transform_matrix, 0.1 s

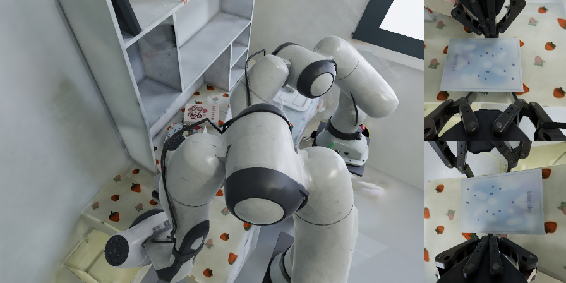R 425 283 15, -12 20 -97, 99 -3 -13, 0. L 425 425 12, -3 -32 -95, -100 2 2, 88. Camera 153 578 989, 28 -53 -80, -89 -46 0
right matrix: 0.054 0.991 -0.124 0.425 0.979 -0.028 0.203 0.283 0.198 -0.132 -0.971 0.015; gripper: 0.000
left matrix: -0.007 -1.000 -0.026 0.425 -0.948 0.015 -0.319 0.425 0.319 0.023 -0.948 0.012; gripper: 0.088

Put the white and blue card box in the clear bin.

right matrix: 0.066 0.989 -0.133 0.417 0.969 -0.032 0.245 0.290 0.238 -0.145 -0.960 0.025
left matrix: -0.018 -0.999 -0.049 0.422 -0.941 0.033 -0.336 0.412 0.338 0.040 -0.940 0.015; gripper: 0.087
